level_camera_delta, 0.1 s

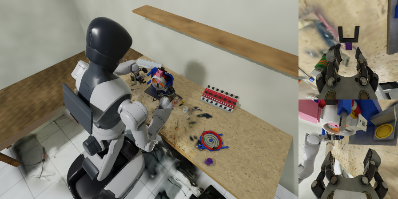R 101 992 891, -13 42 90, 56 78 -28, 100. L -100 1136 1196, 21 97 13, 50 1 -86, 43. Camera 1164, 0 77 63, 100 0 0

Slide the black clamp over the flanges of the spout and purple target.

R500500500500500500501 L503507501500500500499
